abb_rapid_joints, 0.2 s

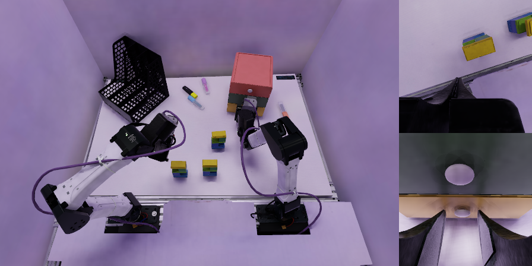R joints 22 118 48 56 32 7, 488 -201 52, 96 -19 -19, -19 -98 0, 43. L joints -47 66 74 -72 -12 -24, 170 155 213, 45 -16 -88, -35 -94 -1, 0. Camera -185 8 952, 52 2 -86, 0 -100 -2
T_ROB_R: MoveAbsJ [21.7,117.7,48.3,56.4,32.5,6.9], vmax, fine, tool0;
T_ROB_R: g_MoveTo 42.6;
T_ROB_L: MoveAbsJ [-47.3,65.9,73.8,-71.6,-12.5,-23.7], vmax, fine, tool0;
T_ROB_L: g_MoveTo 0.0;

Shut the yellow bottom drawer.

T_ROB_R: MoveAbsJ [22.0,117.2,47.5,56.3,32.4,7.2], vmax, fine, tool0;
T_ROB_R: g_MoveTo 42.8;
